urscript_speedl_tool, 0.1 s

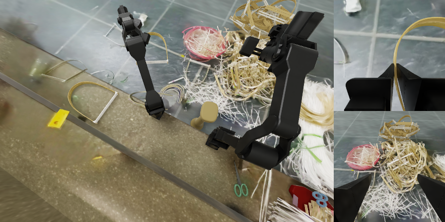R 388 418 393, 31 65 70, 91 1 -41, 86. L -187 698 770, 20 87 45, 91 0 -41, 3. Camera 861, 0 95 32, 100 0 0

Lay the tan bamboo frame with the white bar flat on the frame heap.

speedl(in_tool([0.018, -0.206, 0.070, 0.37, 0.02, -0.31]), a=5) # right
rq_move(26) # right
speedl(in_tool([0.079, 0.195, -0.134, 0.00, 0.00, 0.00]), a=5) # left
rq_move(255) # left
